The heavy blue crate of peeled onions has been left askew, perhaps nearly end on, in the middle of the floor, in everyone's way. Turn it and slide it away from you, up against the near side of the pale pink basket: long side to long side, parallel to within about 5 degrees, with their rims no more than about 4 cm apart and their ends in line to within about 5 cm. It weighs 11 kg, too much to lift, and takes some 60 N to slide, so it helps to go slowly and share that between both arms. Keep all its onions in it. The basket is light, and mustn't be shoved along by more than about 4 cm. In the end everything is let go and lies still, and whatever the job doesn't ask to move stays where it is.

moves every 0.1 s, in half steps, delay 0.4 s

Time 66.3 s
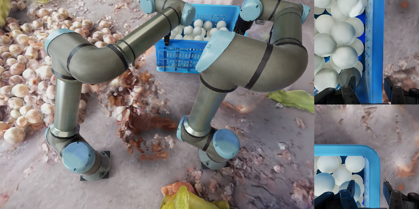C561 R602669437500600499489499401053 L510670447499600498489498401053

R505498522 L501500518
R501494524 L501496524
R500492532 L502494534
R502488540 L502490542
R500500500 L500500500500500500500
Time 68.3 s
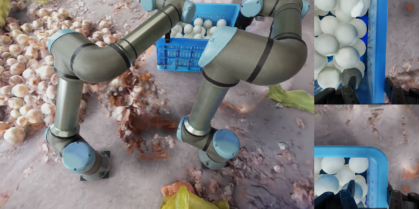C561 R604669443500600499491499400053 L511669451500600500491500400053

R495508478 L489514471
R499504486 L494514470
R500498498 L501500490
L500502492
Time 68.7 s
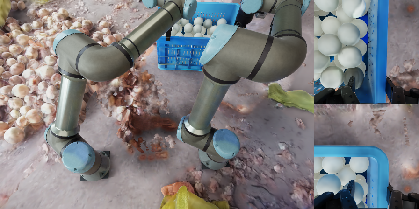C561 R604668446500600498491498400054 L512668453500600499491499400053

hold
hold
hold
R502502496 L501500512
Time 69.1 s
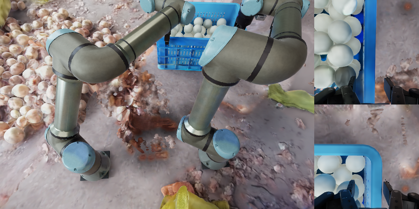C561 R604669443500600498491498400053 L510670449500600499491499400053

R504502494504498500500 L503502524
R504504494 L502502532502498502500
R496502498 L496500532
R488500503 L494496530
R484500505 L493494528
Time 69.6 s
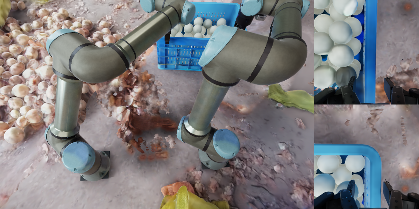C561 R604669443500600498491498400053 L511669450500600499491499400053

R500500500 L500500500500500500500
R500500500 L500500500
L501514478
R494500502 L505514476
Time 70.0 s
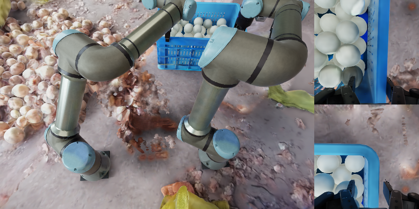C561 R603669442500600499492499400053 L511670453499600499492499400053

L503500490
L502502492
hold
hold
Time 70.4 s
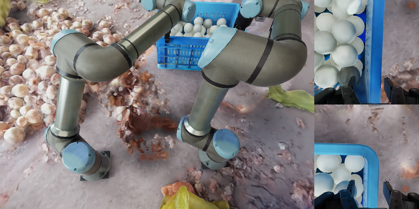C561 R603669442500600499492499400053 L510670453499600499492499400053

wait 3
R503500512 L501498510
R509500524 L501500520502502498500
R511500529500502500500 L501500524
R507498526 L499502526
R503494528 L502496530
R502492532 L502494534
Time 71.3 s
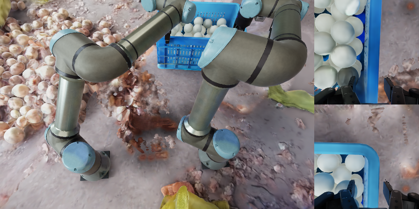C561 R603669443500600500492500400053 L511670452499600499491499400053

R500500500500500500500 L500500500
R500500500 L500500500500500500500
R498504496 L498508502
R497504490 L500504500
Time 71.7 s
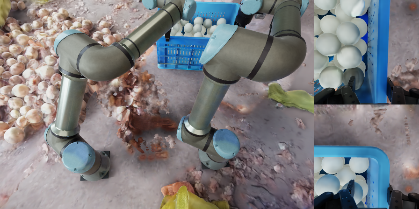C561 R604669446500600498491498400054 L511670455499600499490499400053

L498504500
hold
hold
hold
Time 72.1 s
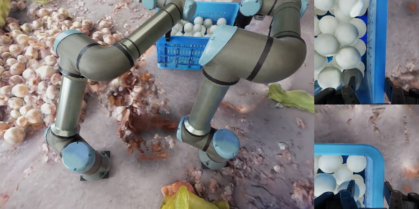C561 R603670445500600499491499400053 L512670455500600499490499400053

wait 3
R506502506 L500500504
R507502512502500500500 L502500506
R509498522 L503496516
R505492528 L503490526
R504490534 L502488534
R500500500500500500500 L500500500500500500500
R500500500 L500500500500500500500
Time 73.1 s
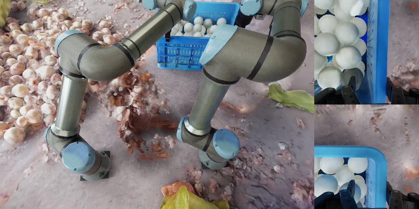C561 R604670446500600499491499400053 L512671456499600499490499400053

L496508498
R496504492 L495510490
L504492500
L502492500
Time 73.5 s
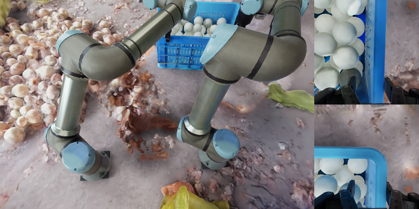C561 R605670447500600498491498400053 L512671455499600497490497401053

L502492500
L502494498
L502496498
L502496500
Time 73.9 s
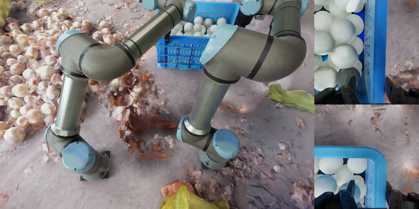C561 R604670446500600498491498400053 L511673455498600496490496401053

hold
hold
hold
hold
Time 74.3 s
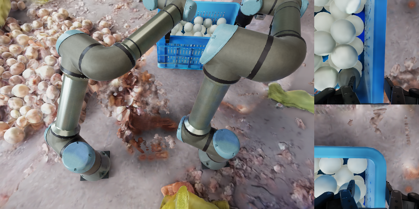C561 R604670446500600498491498400053 L511672455498600497490497401053

R500500504 L500496506504500498500
R502500508502500500500 L501492512506500496500
R501496520 L503488522506500496500
R503494528 L503486528
R502492534 L502488534
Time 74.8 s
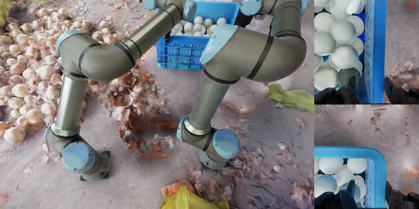C561 R604670446500600498491498400053 L511672455498600497490497401053

R502490540 L502490542
R500500500500500500500 L500500500
R500500500 L500500500500500500500
R498504498 L504500500
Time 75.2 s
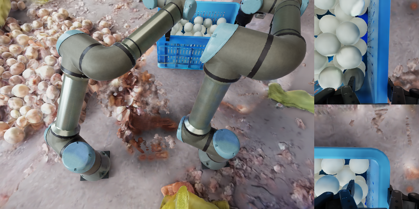C561 R605669449500600498491498400054 L512670457500600499490499401054

R499508490 L500504496
L498504492
L502496500
hold
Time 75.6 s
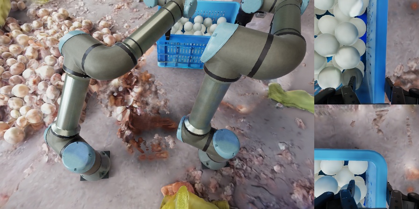C561 R605670448500600498491498400053 L512670459499600498490498401053

hold
hold
hold
R500500508 L502500504502500498500
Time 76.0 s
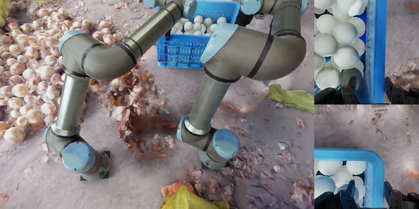C561 R605670447500600498491498400053 L512671458499600498490498401053

R501500516504502500500 L502500508504500498500
R501496526 L501496518
R500494530 L501492526
R502492532 L500490534
R500500500500500500500 L500500500500500500500
R500500500 L500500500
R500502506 L496508498
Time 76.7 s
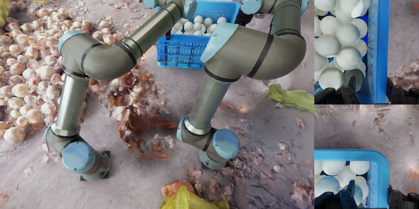C561 R606670450500600500490500401054 L512670459500600500490499401053

R498504496 L494512492
hold
hold
hold
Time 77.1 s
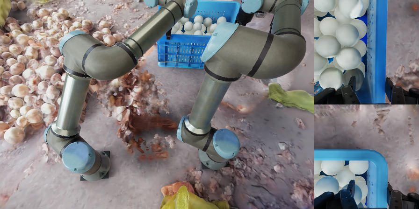C561 R606670450500600499490499401053 L512671458500600499489499401053

hold
R500500504 L500500504
R500500506502498500500 L501498510500498502500
R501496518 L501496522
R501494526 L500498530
R502492534 L500496534
R500500500500500500500 L500500500500500500500
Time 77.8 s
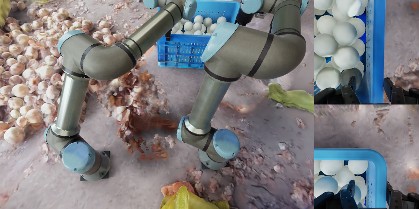C561 R606670450500600499490499401053 L512671458500600499489499401053

R500500500 L500500500
R491508472 L498508502
R493506482 L496510498
hold
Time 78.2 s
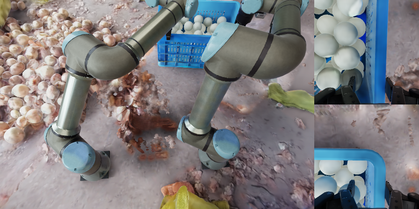C561 R606670451500600499490499400054 L513670459498600498490498401053

hold
hold
R500500500502498500500 L500500506500498496500
L499500510502494492500
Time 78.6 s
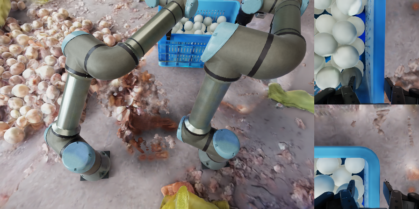C561 R606670449500600499490499400053 L513671459499600498490498401053

R494500500 L497496520502496494500
R488500503 L495492524
R484500505 L495490528
R500500500 L500500500500500500500
R500500500 L500500500
L498508498
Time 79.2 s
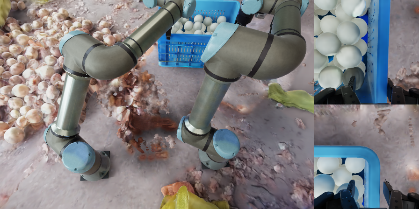C561 R606670450500600500491500400053 L513671461502600499492499400053

R496500502 L496512492
hold
hold
hold
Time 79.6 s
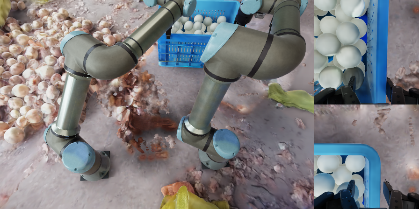C561 R605670450500600500491500400053 L512671460501600498492498400053

R504500498 L502498502
R510500495 L502496506504498498500
R504500498 L499494518
R494500500 L495496524
R484500505 L492490530
R484500505 L490490534
